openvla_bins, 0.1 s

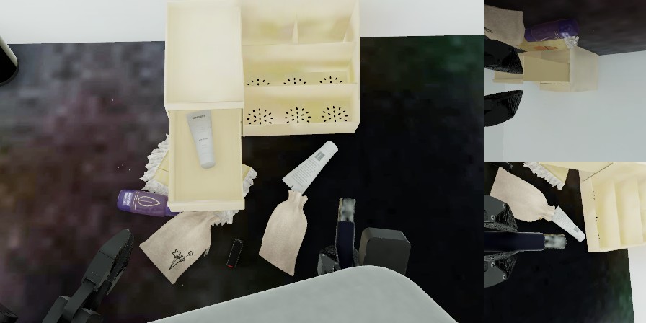R 156 139 758, 7 -31 95, 99 11 -3, 28. L -180 120 771, 48 -82 30, 0 -35 -94, 23. Camera 883, 0 -34 -94

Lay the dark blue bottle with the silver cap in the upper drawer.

123 124 128 127 125 125 28 128 128 128 128 128 128 66
